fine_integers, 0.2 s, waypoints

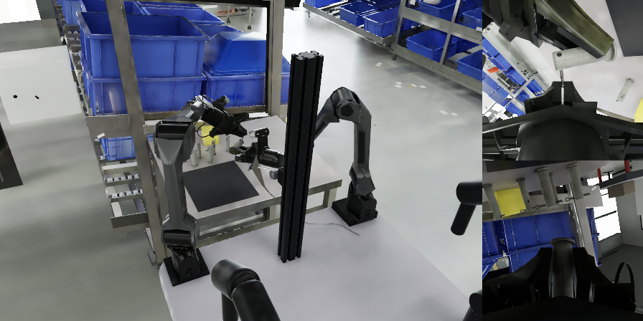R 285 21 116, 85 49 -16, -45 86 25, 19. L 320 -15 157, 15 -74 -65, 51 63 -59, 2. Camera -811 448 870, 77 -31 -56, -38 -93 0
28542,2082,11581,-2382,17490,5703,1923,32034,-1500,15742,5981,25042,-10667,246

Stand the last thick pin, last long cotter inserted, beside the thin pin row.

28633,2036,11654,-2356,17459,5652,0,31859,-1681,15773,6132,25064,-10671,30
